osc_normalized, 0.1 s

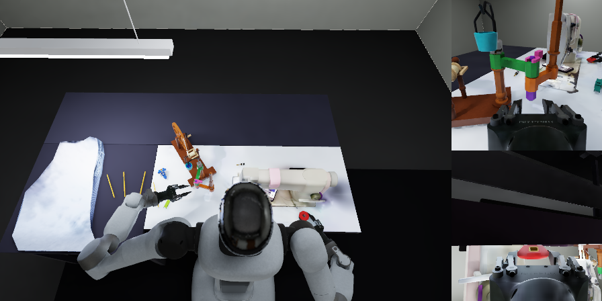R 222 -385 16, 85 46 -24, -47 88 0, 54. L 342 258 102, 40 -87 -30, -91 -42 -1, 37. Camera -170 42 1427, 50 1 -87, 1 -100 0

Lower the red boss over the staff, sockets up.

[0.002, 0.001, 0.008, 0.000, 0.000, 0.000, 0.75, 0.000, 0.000, 0.000, 0.000, 0.000, 0.000, 0.26]
